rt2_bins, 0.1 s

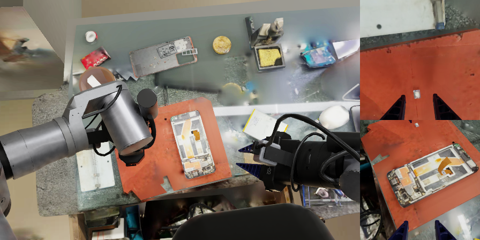R 269 -119 91, 26 73 -63, 94 -33 1, 28. L 345 114 22, 1 6 -100, 100 -4 0, 30. Camera 144 34 1090, 22 -3 -97, -14 -99 0

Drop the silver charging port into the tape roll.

0 128 128 128 128 128 128 187 129 129 127 128 129 130 180
